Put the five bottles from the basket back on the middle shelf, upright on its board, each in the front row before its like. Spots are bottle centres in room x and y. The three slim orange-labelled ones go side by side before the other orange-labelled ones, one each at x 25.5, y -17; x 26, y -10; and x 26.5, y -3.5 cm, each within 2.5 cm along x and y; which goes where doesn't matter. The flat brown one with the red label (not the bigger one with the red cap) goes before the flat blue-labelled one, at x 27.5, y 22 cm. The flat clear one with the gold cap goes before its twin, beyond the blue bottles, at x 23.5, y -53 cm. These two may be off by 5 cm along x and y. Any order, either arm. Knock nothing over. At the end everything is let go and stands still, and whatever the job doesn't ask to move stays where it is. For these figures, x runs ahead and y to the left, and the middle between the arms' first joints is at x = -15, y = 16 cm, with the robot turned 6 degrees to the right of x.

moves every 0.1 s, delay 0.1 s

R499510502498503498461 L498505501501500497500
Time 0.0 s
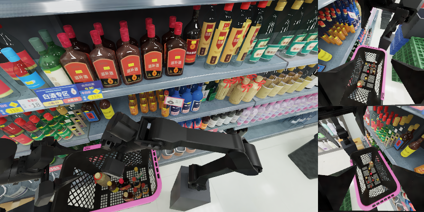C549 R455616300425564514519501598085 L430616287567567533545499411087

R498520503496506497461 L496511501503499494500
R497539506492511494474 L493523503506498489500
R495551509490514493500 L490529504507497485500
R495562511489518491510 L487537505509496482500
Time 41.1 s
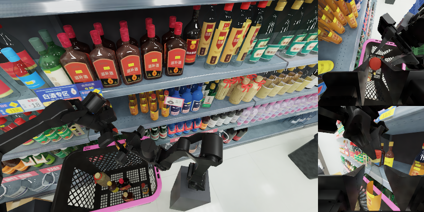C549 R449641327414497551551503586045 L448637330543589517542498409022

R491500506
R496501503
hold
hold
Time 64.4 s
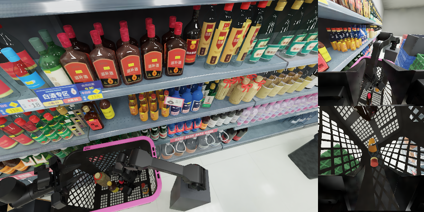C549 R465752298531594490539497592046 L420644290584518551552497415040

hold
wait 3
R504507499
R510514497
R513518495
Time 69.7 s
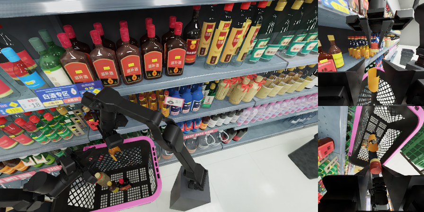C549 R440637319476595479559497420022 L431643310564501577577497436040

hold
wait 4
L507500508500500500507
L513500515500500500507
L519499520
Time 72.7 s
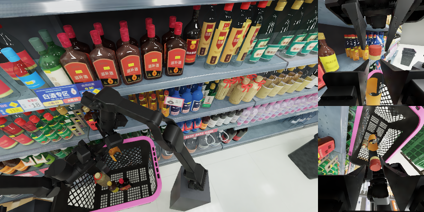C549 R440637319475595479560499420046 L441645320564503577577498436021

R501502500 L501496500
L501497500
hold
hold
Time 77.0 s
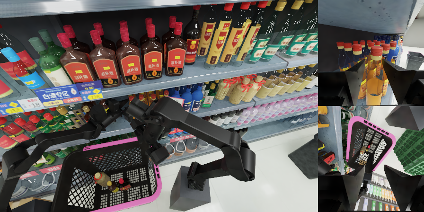C549 R485629306470595492556511418045 L460637380565500576576497435041

L500502500
hold
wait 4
L494502493499500501500
L488504486
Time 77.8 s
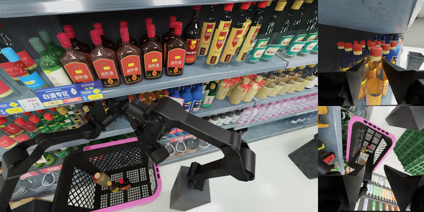C549 R485629306470595492556511418045 L460637379565500576576497435040

L478503472
L471500463
L469501461
L470501464
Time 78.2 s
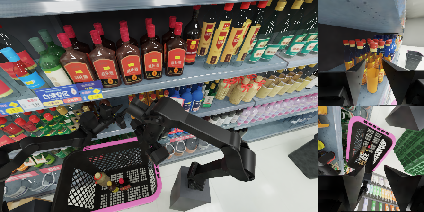C549 R485629306470595492556511418045 L451638368565501576576497435040

L479501474
L487501483
L494499493
L498500498
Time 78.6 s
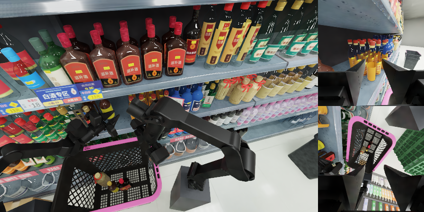C549 R485629306470595492555511418045 L443638358566501576576497435040

hold
hold
hold
hold
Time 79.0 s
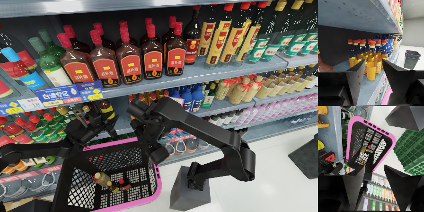C549 R485629306470595492555511418045 L443637358566501576576497435040

hold
hold
hold
hold
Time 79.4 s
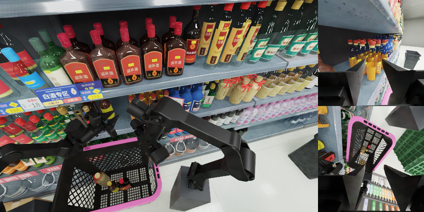C549 R485629306470595492556511418045 L443637358566501576576497435040

hold
hold
hold
hold
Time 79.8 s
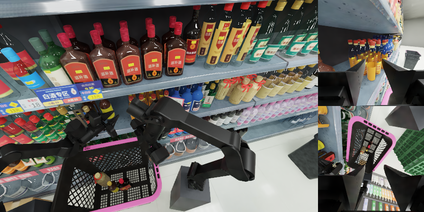C549 R485629306470595492556511418045 L443637358566501576576497435040

done
